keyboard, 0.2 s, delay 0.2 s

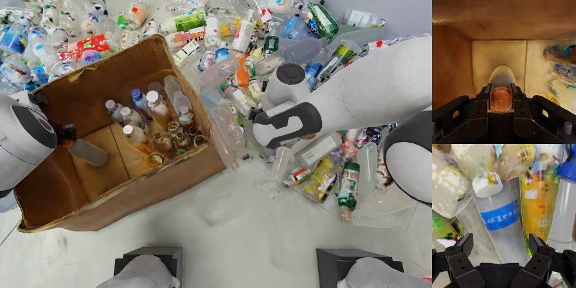R 173 851 333, 0 100 0, 99 0 -16, 76. L -471 717 227, -4 99 9, 91 0 42, 25. Camera 938, -1 96 29, 100 1 0

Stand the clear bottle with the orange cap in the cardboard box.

R> x1 L> x25
